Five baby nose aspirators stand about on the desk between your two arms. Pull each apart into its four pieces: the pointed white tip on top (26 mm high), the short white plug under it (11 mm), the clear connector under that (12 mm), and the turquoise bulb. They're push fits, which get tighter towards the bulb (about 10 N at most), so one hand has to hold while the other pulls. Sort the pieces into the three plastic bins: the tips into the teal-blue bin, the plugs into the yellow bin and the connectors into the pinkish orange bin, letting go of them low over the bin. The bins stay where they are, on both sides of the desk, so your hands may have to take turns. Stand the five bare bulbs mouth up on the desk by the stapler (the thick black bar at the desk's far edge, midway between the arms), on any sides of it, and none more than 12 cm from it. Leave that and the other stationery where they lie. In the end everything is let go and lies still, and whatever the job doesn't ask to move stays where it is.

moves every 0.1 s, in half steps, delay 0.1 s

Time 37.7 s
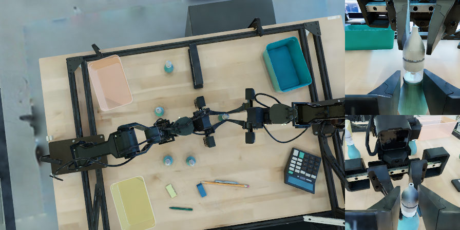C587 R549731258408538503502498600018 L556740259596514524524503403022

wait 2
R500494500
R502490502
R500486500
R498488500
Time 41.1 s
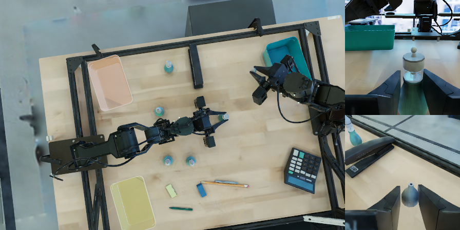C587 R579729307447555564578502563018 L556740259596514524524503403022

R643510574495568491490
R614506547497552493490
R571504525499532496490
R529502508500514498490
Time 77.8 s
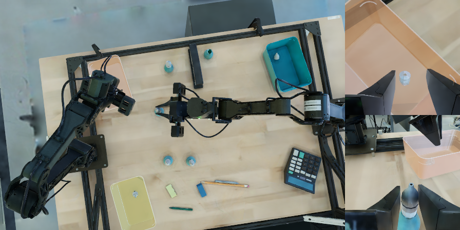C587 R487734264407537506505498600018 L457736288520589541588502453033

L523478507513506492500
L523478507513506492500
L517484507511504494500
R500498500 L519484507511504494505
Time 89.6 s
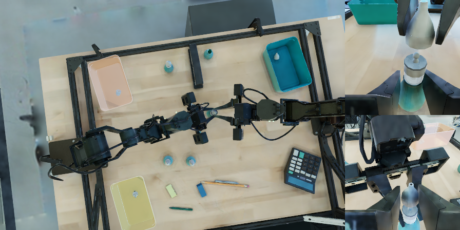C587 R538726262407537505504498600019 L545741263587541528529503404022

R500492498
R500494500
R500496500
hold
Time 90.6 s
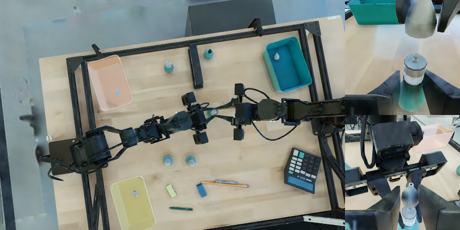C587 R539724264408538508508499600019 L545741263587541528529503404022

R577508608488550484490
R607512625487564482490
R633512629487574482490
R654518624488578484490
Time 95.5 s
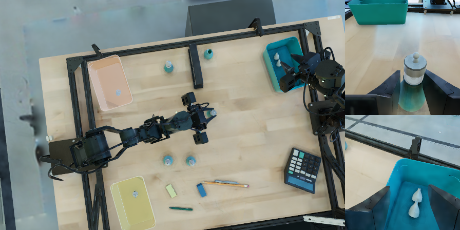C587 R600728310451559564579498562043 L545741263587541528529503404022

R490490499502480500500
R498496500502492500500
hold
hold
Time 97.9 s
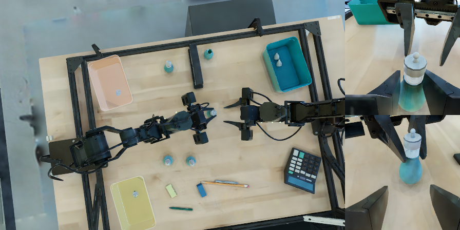C587 R551743261414551504504498600046 L545741263587541528529503404022

hold
R494504501
R488510502501500504500
R483514504
R484514502501500504500
R488508502
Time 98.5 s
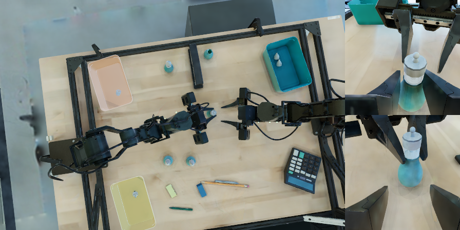C587 R548746261413550505504498600046 L545741263587541528529503404022

R490508502500502502500
R486508500499500504500
R488508502
R488506502
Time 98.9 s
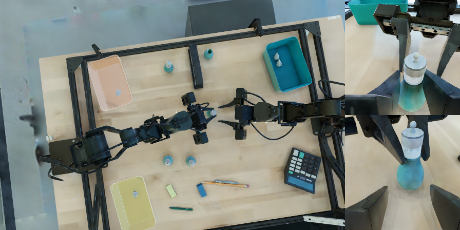C587 R546747262412548505504498600046 L545741263587541528529503404022

R488506500
R488504500
R492504501500500502500
R492504503
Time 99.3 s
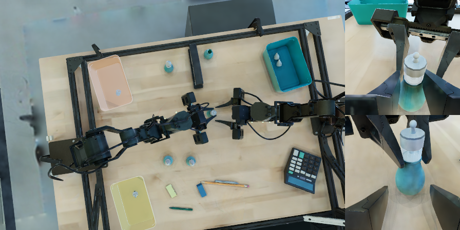C587 R543749262412548505504498600046 L545741263587541528529503404022

R490502501
R490500501
R492502501
R492502501
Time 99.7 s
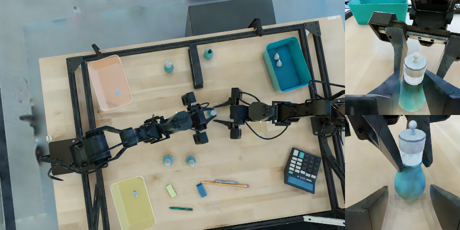C587 R541749262412547505504498600046 L545741263587541528529503404022

R494500501
R494500501
R494500499
R494500499
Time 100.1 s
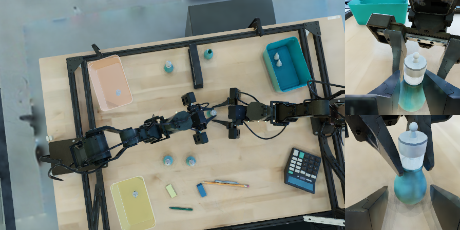C587 R540749262412547505504498600046 L545741263587541528529503404022

R494500501
R494502501
R492500501
R492500501
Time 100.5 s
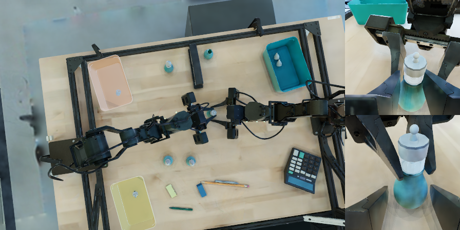C587 R539749262412547505504498600046 L545741263587541528529503404022

R494500501500500500470
R496498501500500500470
R498500500500500500481
R498500500502500500484
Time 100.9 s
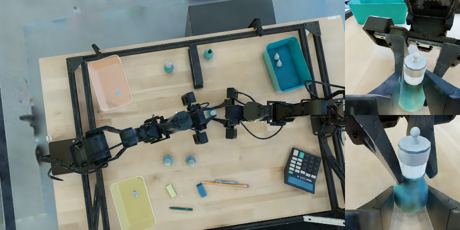C587 R538749262412547505504498600030 L544741263587541528529503404022

R500500500500500500486
R500500500500500500487
R500498500500500502487
hold
hold
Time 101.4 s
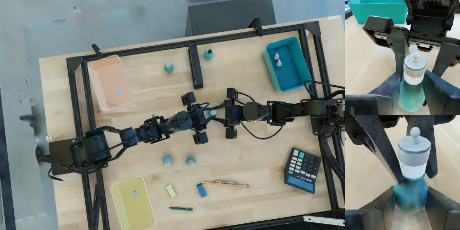C587 R538749262412547505504498600029 L544741263587541528529503404022

hold
hold
L500498500500500500514
L500498500500500500508
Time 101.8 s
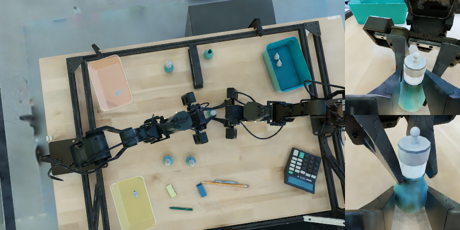C587 R538749262412547505504498600029 L545741264587541528529503404028

L500488500500500500506
L498482498
L500478500
L500478500
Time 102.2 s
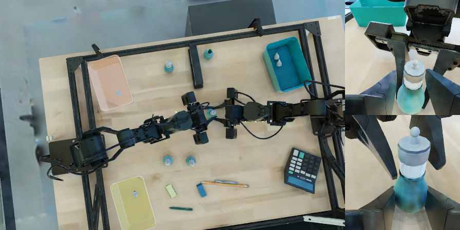C587 R538749262412547505504498600029 L545738263587541528529503404031

L498482500
L500486500
L500492500500500500477
L500496500500500500477
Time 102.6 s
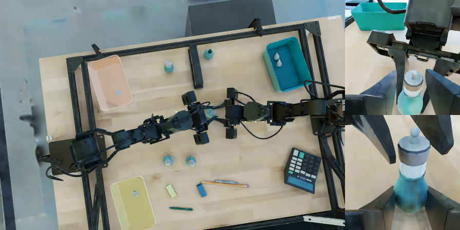C587 R538749262412547505504498600029 L545735263587541528529503404020

L498500500500500500488
L500498498500500500490
L500500500500500500490
L498500500500500500490
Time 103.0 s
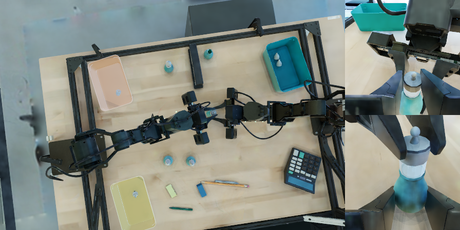C587 R538749262411546505504498600029 L544734263587541528529503404019

L500490500
L500480500
L500474502
L500472500
L498476500
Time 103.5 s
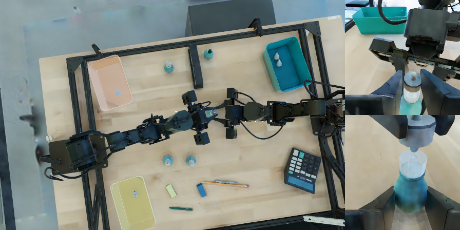C587 R538749262412547505504498600029 L545730263587541528529503404019

L498478498
L500486500
hold
hold
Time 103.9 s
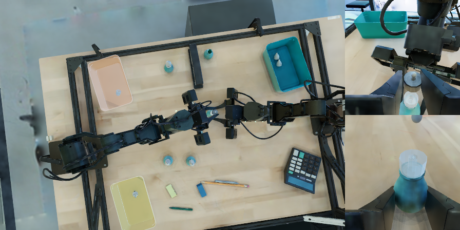C587 R538749262412547505504498600029 L544727263587541528529503404019

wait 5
L488500486499506504490
L476498472499512506490
L464498458499520510490
L457498449498526512490
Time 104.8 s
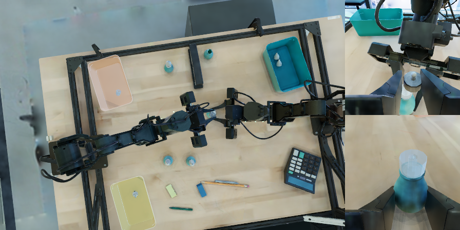C587 R538749262412547505504498600029 L540726259587544521522503403019

L453496449498528512490
L453496447500526512490
L453496447500526512490
L453494447500526512490
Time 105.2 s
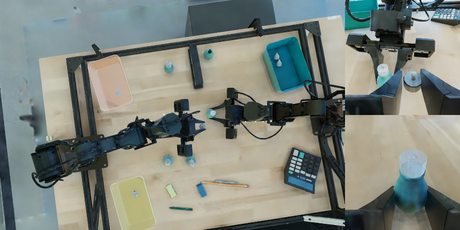C587 R538749262412547505504498600029 L530726247585552505503503400019

L452496444500528512490
L451496446502528512490
L453498447502528512490
L453496447502526512490
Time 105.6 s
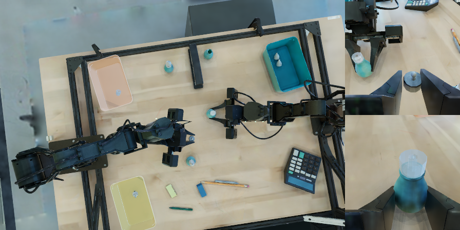C587 R538749262412547505504498600029 L518725234579560487481503402019

L451500446504526513490
L451500446504528513490
L451500446504528513490
L451500446504526511490
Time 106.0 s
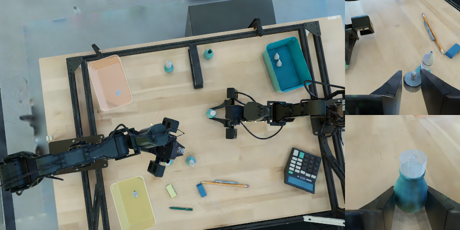C587 R538749262412547505504498600028 L509725225571566475465503406019

L453500447504526511490
L453502447504526511490
L453506449506528511490
L453506449506528511490
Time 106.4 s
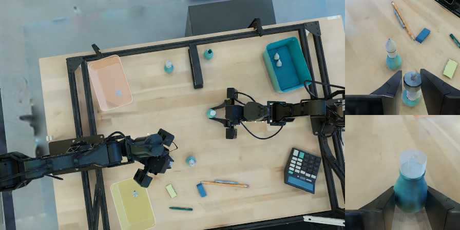C587 R538749262412547505504498600028 L498725214560572466448503415019

L453506449507526509490
L453506447507526509490
L453508449509526509490
L453510449509526509490
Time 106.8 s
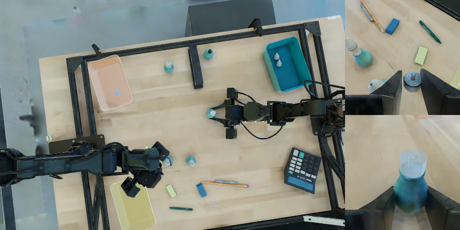C587 R538749262412547505504498600028 L488727204548578459433502426019

L455510449509526507490
L455508449509526507490
L453510451509526507490
L453510449509526507490
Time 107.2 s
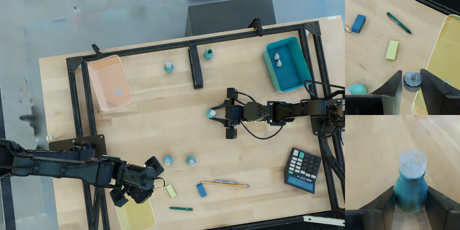C587 R538749262412547505504498600028 L476729192534583456418502442019

L455512449511526508490
L457514449511526506490
L463528452515522508490
L470538455517518509490
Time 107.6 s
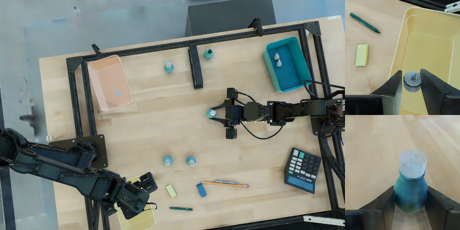C587 R538749262412547505504498600028 L467732184523588458410502456019

L485552465519512509490
L496560473519506509490
L502538486511502506490
L503530490510500503490
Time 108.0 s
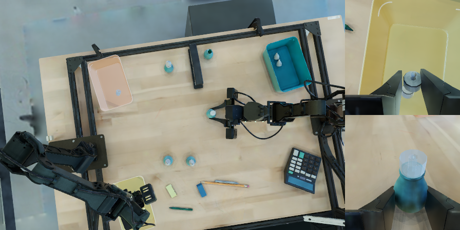C587 R538749262412547505504498600028 L465742179515593468408502461019

L505534491512500504490
L503526492508500503490
L502510498502498500515
L502504500500500500515
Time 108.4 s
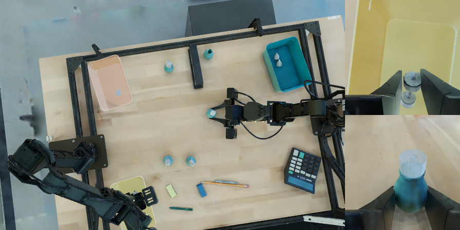C587 R538749262412547505504498600028 L466747178514595472408502462021

L499494504498500500512
L497482506494500499500
L495464507490500497500
L492452513489500494500
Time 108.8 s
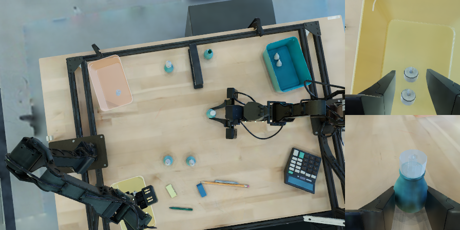C587 R538749262412547505504498600028 L465744179515594469408502462033

L497468508492500497500
L500488502
hold
hold
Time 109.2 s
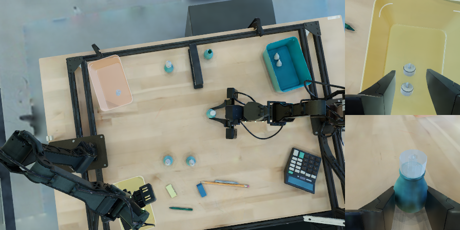C587 R538749262412547505504498600028 L465739180516593466408502461033

hold
L503484507493498495500
L500472514487498492500
L509470534481488491500
L517474549481480491500
L524484558485474492500
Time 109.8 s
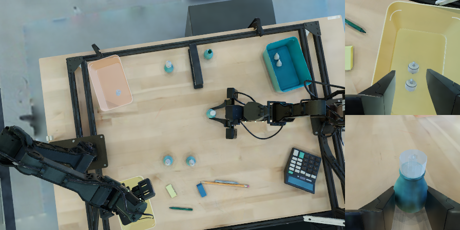C587 R538749262412547505504498600028 L468733186525587457412502453033

L527490561489474492500
L529496561489472492500
L529494561489472492500
L527494561491472493500
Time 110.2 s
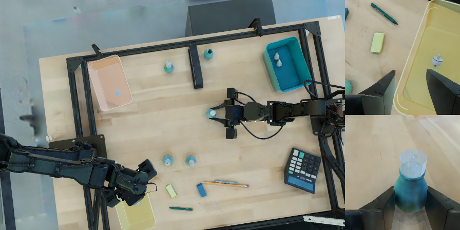C587 R538749262412547505504498600028 L474732197538582457422503437033

L529494563491472491500
L529496561491474491500
L531494561491474491500
L532494559492472489505
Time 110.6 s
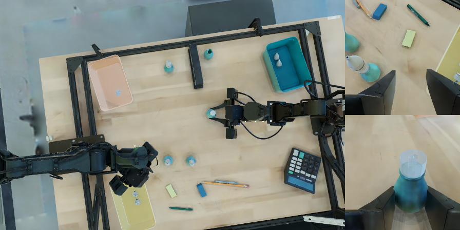C587 R538749262412547505504498600028 L481730209551577461436503423033

L534498560492472489505
L536500558494472489500
L538498556494472489500
L542500555494472489500
